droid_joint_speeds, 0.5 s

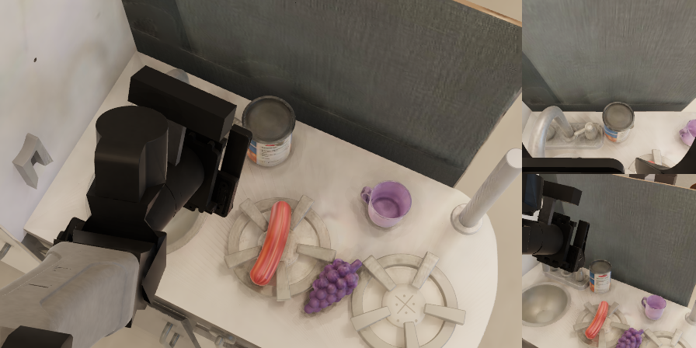R joints 17 81 20 29 14 8, 325 65 163, 85 1 -52, 2 -100 1, 60. Camera 76 -126 883, 33 17 -93, 46 -89 0

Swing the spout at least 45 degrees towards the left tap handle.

[0.25, 0.76, -0.04, 0.83, 0.24, 0.10, 0.28]
